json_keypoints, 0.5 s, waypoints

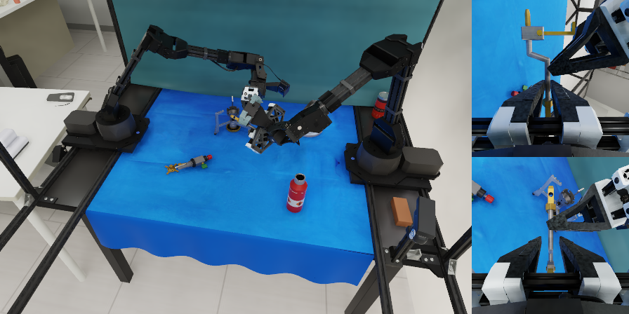R -44 -47 164, 66 56 -50, 74 -38 55, 27. L -20 -26 162, -79 3 -61, -61 -1 79, 7. Camera -819 -128 792, 70 13 -70, 17 -99 -1
{"right": {"points": [-123.0, -114.5, 224.1, -61.3, -38.5, 150.9, -26.6, -56.3, 176.4]}, "left": {"points": [75.0, -29.6, 234.9, -28.5, -26.6, 172.8, -12.1, -26.2, 151.3]}}

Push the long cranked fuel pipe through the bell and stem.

{"right": {"points": [-121.2, -112.9, 221.1, -58.3, -38.1, 147.8, -24.6, -55.6, 173.0]}, "left": {"points": [75.0, -29.7, 235.0, -26.4, -26.6, 170.1, -14.2, -26.4, 154.2]}}
